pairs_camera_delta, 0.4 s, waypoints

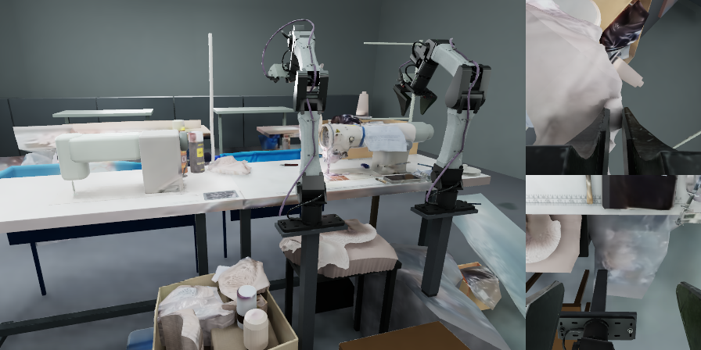R 603 -257 1283, -13 70 70, 96 -9 26, 87. L 168 -389 1311, 2 32 95, -24 -92 31, 9. Camera 438, 0 -96 -29

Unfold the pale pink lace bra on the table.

R: position x=+0 y=+0 z=+0 | L: position x=+2 y=-15 z=-8 rotation rx=+3.0 ry=+0.4 rz=-0.5 grip=-9
